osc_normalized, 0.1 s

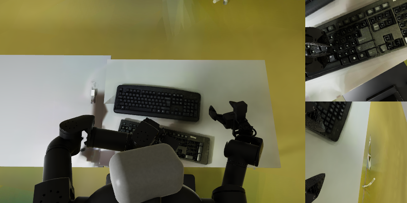R 479 -343 121, 77 21 -59, 25 -97 -2, 92. L 310 -9 48, 1 1 -100, -84 54 0, 14. Camera 69 -24 1301, 33 1 -94, 1 -100 -1

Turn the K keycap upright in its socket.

[0.000, 0.000, 0.000, 0.000, 0.000, 0.000, -1.00, -0.003, -0.007, -0.012, -0.007, -0.001, 0.134, 1.00]
